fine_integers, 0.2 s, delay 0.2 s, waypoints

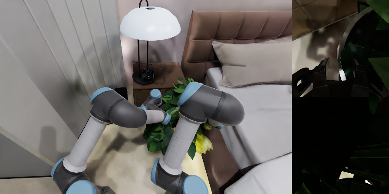R 546 -401 204, 13 7 -99, -39 -91 -12, 42. L 638 -177 200, 20 -19 -96, -39 -92 10, 42. Camera -105 -23 1187, 68 -3 -73, -4 -100 0
54615,-40133,20360,-29771,6150,-1652,4229,63827,-17724,19975,29201,-5728,3494,4227

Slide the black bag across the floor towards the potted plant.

53939,-40441,24682,-29826,5985,-1739,4211,62941,-16908,24308,29185,-5596,3586,5131
